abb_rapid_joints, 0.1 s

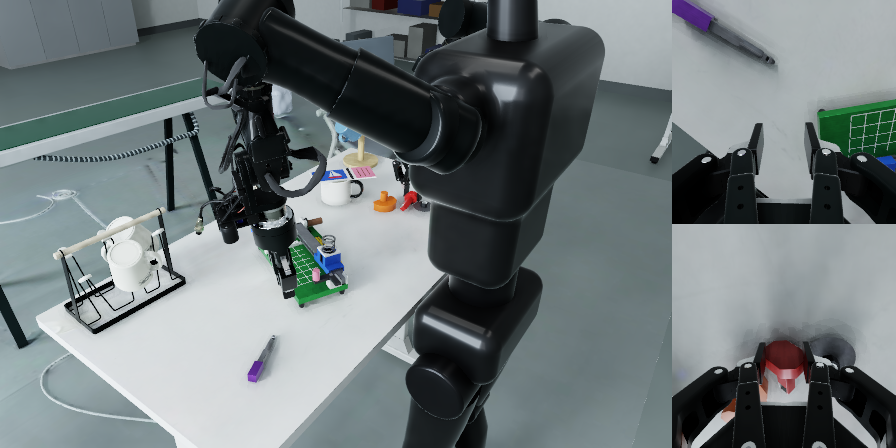R joints 88 -30 -64 70 -119 -5 26, 320 -362 26, 0 6 -100, -100 1 0, 38. L joints -115 37 66 -111 -35 0 20, 261 246 117, 0 -14 -99, 82 -57 8, 37. Camera -257 801 704, 50 -69 -52, -81 -59 0
T_ROB_R: MoveAbsJ [87.7,-29.9,-64.1,70.4,-118.9,-5.3,26.2], vmax, fine, tool0;
T_ROB_R: g_MoveTo 38.3;
T_ROB_L: MoveAbsJ [-114.8,37.2,65.9,-110.7,-35.4,-0.2,19.9], vmax, fine, tool0;
T_ROB_L: g_MoveTo 36.9;

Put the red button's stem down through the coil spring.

T_ROB_R: MoveAbsJ [87.7,-29.8,-64.3,70.4,-118.8,-5.4,26.2], vmax, fine, tool0;
T_ROB_R: g_MoveTo 0.0;
T_ROB_L: MoveAbsJ [-113.8,42.1,68.2,-110.6,-39.1,0.8,19.1], vmax, fine, tool0;
T_ROB_L: g_MoveTo 35.7;
